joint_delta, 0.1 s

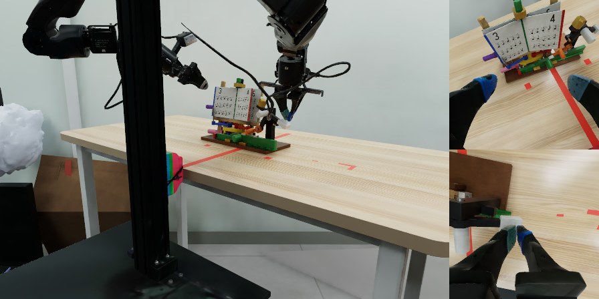R joints 37 36 -51 78 60 -19 -63, 345 -155 104, 26 14 -95, 12 -99 -11, 0. L joints 20 -35 32 128 -6 22 37, 250 82 191, 81 -23 -54, -36 -92 -15, 94. Camera -400 -547 230, 75 61 -25, 63 -77 0

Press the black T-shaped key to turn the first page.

R504506505511503498488500 L500500500500500500500501
